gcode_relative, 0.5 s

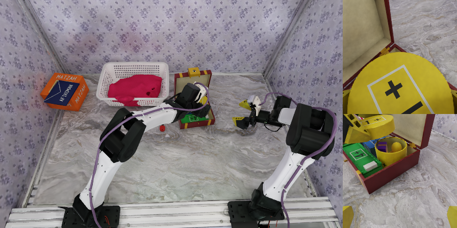R 411 -314 90, 51 79 -34, 84 -55 0, 90. L 459 -131 103, 61 -53 -59, -65 -76 0, 84. Camera -122 35 848, 57 -4 -82, -4 -100 2

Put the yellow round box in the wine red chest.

T1 G91 G1 X0.5 Y-0.4 Z1.5 A0.1 B-0.5 C0.1 S90.5
T2 G91 G1 X11.0 Y-10.8 Z-11.5 A-0.3 B-0.5 C0.0 S73.2
